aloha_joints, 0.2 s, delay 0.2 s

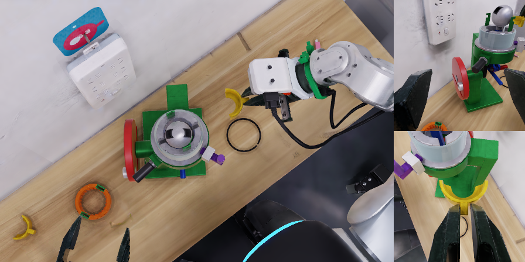R joints -27 -75 -1 -28 48 54 47, 257 -142 253, 33 64 -70, 89 -45 1, 7. L joints 21 79 -13 -11 -64 -40 -32, 226 167 244, 62 -78 -5, -78 -62 0, 69. Camera 127 59 1050, 17 -12 -98, -60 -80 0
[0.373, 1.386, -0.235, -0.198, -1.114, -0.706, -0.567, 0.87, -0.477, -1.303, -0.009, -0.493, 0.839, 0.945, 0.820, 0.09]

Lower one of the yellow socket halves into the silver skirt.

[0.373, 1.386, -0.235, -0.198, -1.114, -0.706, -0.567, 0.88, -0.903, -1.256, 0.306, -0.369, 0.747, 0.915, 1.062, 0.00]
